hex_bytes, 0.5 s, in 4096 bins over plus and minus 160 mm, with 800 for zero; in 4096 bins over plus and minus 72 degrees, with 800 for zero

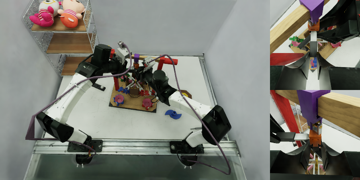R 27 672 536, -61 2 79, 80 1 61, 26. L -38 632 494, 67 52 52, 61 1 -79, 17. Camera 953, 2 86 51, 100 -3 0

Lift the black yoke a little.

8007FF800800800800FFF8178028167F380F804FFF
